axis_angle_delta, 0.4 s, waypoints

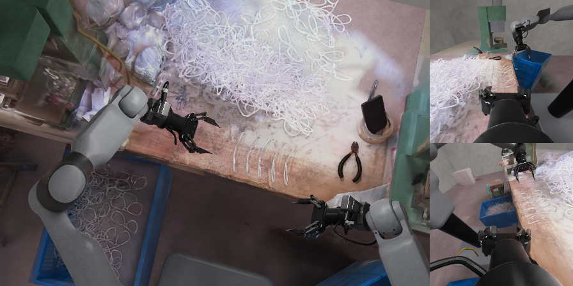R 399 -149 63, -14 73 -67, 98 0 -20, 87. L 563 136 87, 0 -85 -53, -100 1 -1, 87. Camera 194 47 1471, 25 6 -97, 27 -96 1

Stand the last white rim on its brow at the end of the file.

done
